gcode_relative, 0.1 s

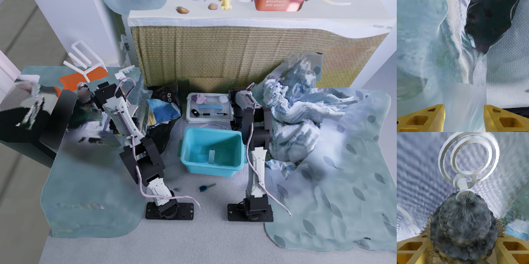R 358 -164 32, -36 -24 -90, 14 -97 20, 39. L 255 332 219, 1 0 -100, -10 -100 0, 32. Camera -188 47 994, 51 1 -86, 2 -100 0

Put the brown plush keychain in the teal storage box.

T1 G91 G1 X1.0 Y0.1 Z11.6 A0.0 B0.0 C0.0 S35.0
T2 G91 G1 X0.0 Y0.0 Z0.0 A0.0 B0.0 C0.0 S32.6
